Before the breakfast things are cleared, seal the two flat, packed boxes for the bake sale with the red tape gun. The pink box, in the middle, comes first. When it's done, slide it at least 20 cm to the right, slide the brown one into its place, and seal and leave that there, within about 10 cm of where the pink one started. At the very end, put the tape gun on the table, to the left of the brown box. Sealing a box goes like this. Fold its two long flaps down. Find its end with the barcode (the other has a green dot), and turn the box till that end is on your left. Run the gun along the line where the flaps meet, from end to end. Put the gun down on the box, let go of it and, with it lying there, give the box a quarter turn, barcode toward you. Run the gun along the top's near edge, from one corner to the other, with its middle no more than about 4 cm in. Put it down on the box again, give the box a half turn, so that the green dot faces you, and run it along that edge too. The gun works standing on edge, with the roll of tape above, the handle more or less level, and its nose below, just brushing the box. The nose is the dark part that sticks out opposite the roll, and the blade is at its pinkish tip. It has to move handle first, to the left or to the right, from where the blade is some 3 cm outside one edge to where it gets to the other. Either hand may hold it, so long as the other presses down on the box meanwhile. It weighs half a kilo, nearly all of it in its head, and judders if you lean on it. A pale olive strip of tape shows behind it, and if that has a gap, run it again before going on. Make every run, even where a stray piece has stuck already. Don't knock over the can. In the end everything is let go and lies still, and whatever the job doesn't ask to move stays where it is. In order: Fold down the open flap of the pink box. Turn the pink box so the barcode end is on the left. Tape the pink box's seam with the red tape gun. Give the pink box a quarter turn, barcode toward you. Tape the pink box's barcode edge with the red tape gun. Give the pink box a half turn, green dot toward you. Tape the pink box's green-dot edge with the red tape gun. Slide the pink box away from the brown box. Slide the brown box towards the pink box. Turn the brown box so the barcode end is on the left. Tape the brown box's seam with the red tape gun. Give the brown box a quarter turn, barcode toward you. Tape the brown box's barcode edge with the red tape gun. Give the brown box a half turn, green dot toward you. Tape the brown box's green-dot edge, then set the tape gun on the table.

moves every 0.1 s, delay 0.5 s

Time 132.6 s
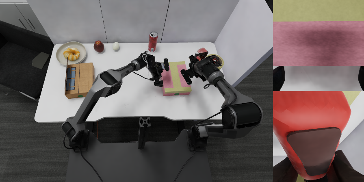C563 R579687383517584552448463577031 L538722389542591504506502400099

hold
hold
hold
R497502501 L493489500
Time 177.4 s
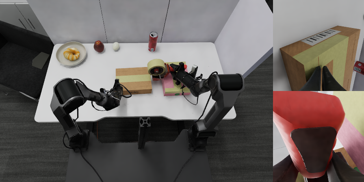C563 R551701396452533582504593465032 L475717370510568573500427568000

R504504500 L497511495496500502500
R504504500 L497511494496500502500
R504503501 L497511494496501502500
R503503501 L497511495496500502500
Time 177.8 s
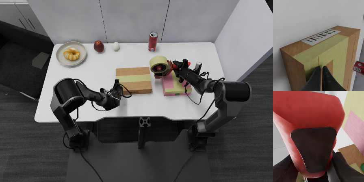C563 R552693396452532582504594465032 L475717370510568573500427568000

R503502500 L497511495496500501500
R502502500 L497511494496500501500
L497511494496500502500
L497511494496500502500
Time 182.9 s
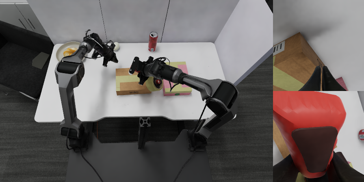C563 R504684377474583550532459585032 L468707410545589505533478592000

R495513502507477473490 L499492504
R495513501507477473490 L499493504
R496512501507477473490 L499494503
R496512501507477473490 L500495502
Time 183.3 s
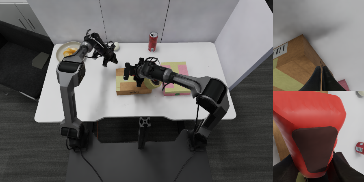C563 R498689376479585548506452588032 L468709410544590503534481592000

R497512502507477473490 L500496501
R497513502507477473490 L500497500
R497513502507477473490 L500498500
R498513501507478473490
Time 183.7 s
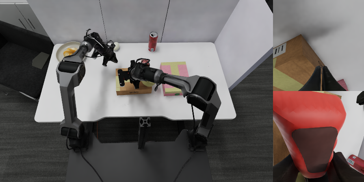C563 R492694376484587547479450584032 L468708411544590504534480592000

R500511501507480474490
R503508502507483477490
R507506503506488482490
R512504505505492485490
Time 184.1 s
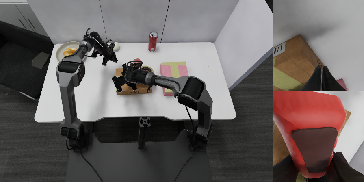C563 R487700375489588547453454575032 L468707411544590504534479592000

R513503505505494487490
R513503505505494487490
R513504505505494487490
R513505505505494488490
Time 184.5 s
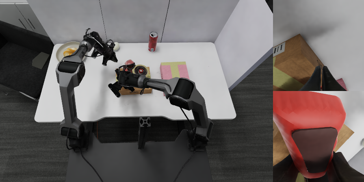C563 R482706374492587548435459564032 L468707411544590505534479592000

R512504504505494488490
R512501504505495489490
R512498504505495489490
R512497504505495490490
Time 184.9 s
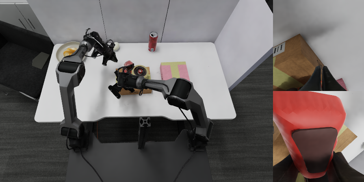C563 R482708374494588548432461562032 L468707411544590505534479592000

R512496504505495490490
R512496504505495490490
R510496504504496491490
R508497502502498493490
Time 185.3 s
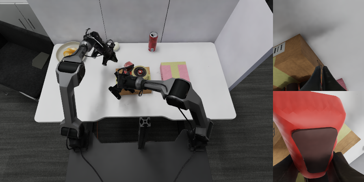C563 R482710374495588548431462562032 L468707411544590505534479592000

R507498501501500496490
R503498501
hold
hold
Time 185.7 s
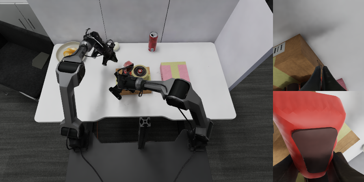C563 R482710375496586550428463558032 L468707411544590505534479592000

hold
R500506499
R500514499500500502490
R499518499
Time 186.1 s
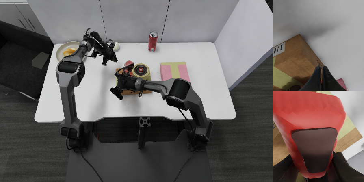C563 R484710375500586551425466557032 L468707411544590505534479592000

R499521499
R497514499
R498507500
R499504500500500501521
R499503500500500501521
R499503500500500501516
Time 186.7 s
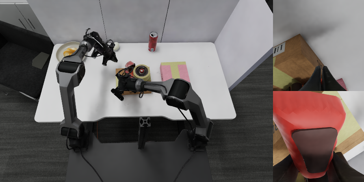C563 R485712375501586552425466557032 L468707411544590504534479592000

R500510496497501501500
R501514494496502500500
R501514495496502500500
R501513495496502500500
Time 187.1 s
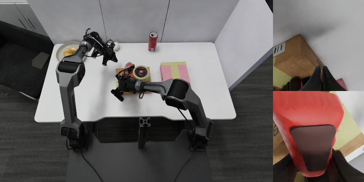C563 R485713376499585553425464556043 L468707411544590504534479592000

R502500489497502500500 L503500499
R502487483 L507501498500502501500
R504473480498502500500 L509501499
R507464478498503501500 L511502499499503501500
R509462480498504502500 L512502500
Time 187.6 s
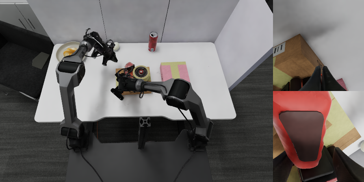C563 R484711376498584555425463554052 L468707411544590504534479592000

R516464483496508506500 L513505500498503500500
R523466486493512509500 L514509500498503500500
R520477490494511508500 L512508500498503500500
R522488492492513509500 L512509499497503500500
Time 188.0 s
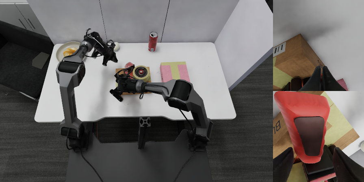C563 R484707372498585553426463556052 L468707411543590504534479591000

R525496493490514511500 L513510499497503500500
R525507494488516513486 L511512499497503500500
R521515495487516515486 L509513499497503500500
R517519496487517516484 L507513499497502500500
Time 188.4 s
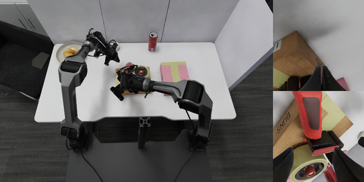C563 R487694366495586550433460562052 L471708411544590503537479591000

R516518495487517516490 L506512498497502500500
R516515495488518516487 L505508498
R516512495489519515491 L505505498
R516512497489520514487 L505502499
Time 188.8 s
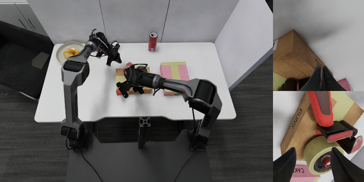C563 R496693364493591541448461576042 L474710411544590500539481590000

R516512499489520514491 L505502499
R516513501489520514491 L505502499
R516514501490521514494 L505502498
R515513502491520513493 L504502498
